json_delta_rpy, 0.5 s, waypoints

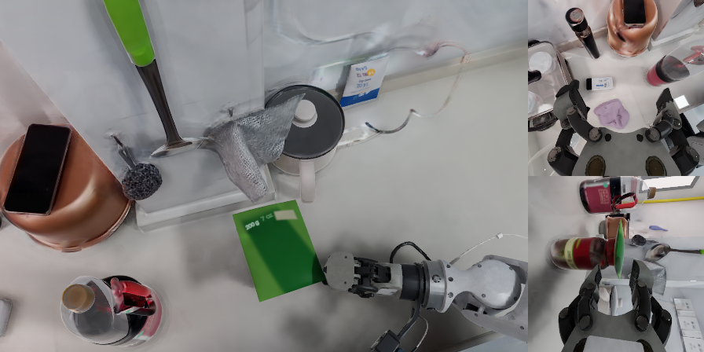R 321 -145 169, 37 93 -8, 8 6 100, 52. L 355 446 303, 74 -30 -60, -38 -93 -1, 121. Camera 234 -10 866, 38 -11 -92, -28 -96 0

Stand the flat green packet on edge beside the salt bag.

{"right": {"position": {"x": 14.9, "y": 35.7, "z": 2.6}, "rotation": {"roll": 0.5, "pitch": -0.6, "yaw": 0.2}, "grip": 0.38}}
